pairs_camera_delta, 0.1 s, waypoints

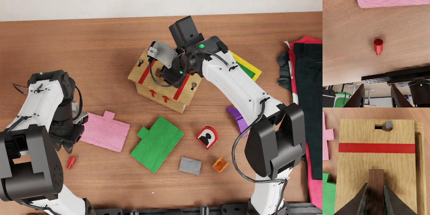R 10 -102 830, -45 12 89, 44 -83 33, 18. L -288 123 809, -16 75 64, 95 29 -10, 32. Camera 896, 0 -36 -93

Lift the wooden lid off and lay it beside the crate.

R: position x=-2 y=-8 z=-15 rotation rx=+2.2 ry=-1.7 rz=+0.4 grip=-18 | L: position x=+0 y=+1 z=+1 rotation rx=-0.1 ry=+0.5 rz=-0.2 grip=+1
